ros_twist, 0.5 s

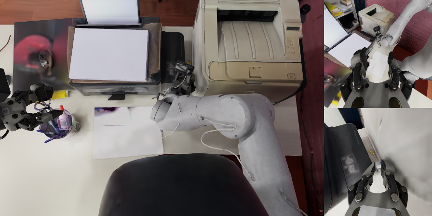R 527 -122 115, 76 -42 -49, -45 -89 6, 16. L 344 272 457, 38 -85 -36, -88 -46 16, 55. Camera 188 5 1017, 23 -1 -97, -4 -100 0

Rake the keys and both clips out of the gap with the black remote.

right_twist: {linear: {x: -0.039, y: 0.004, z: -0.001}, angular: {x: 0.03, y: 0.00, z: -0.01}}
right_gripper: {position: 0.000}
left_twist: {linear: {x: 0.000, y: 0.000, z: 0.000}, angular: {x: 0.00, y: 0.00, z: 0.00}}
left_gripper: {position: 0.056}
